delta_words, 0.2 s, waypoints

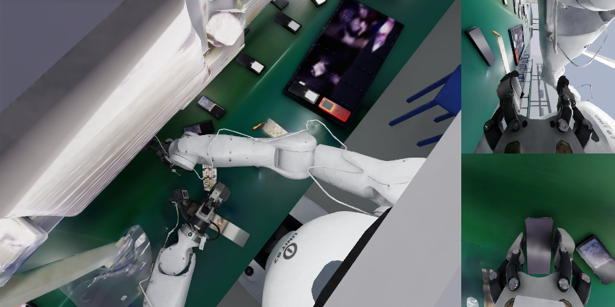R -246 917 192, -50 85 17, 41 6 91, 56. L -26 752 48, 53 -4 85, -8 -100 1, 71. Camera 952, 0 98 20, 100 0 0

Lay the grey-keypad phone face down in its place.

R left 1 down 10 tipaway 3 ccw 1 tipright 3 close 20 L right 1 up 2 tipaway 0 open 1
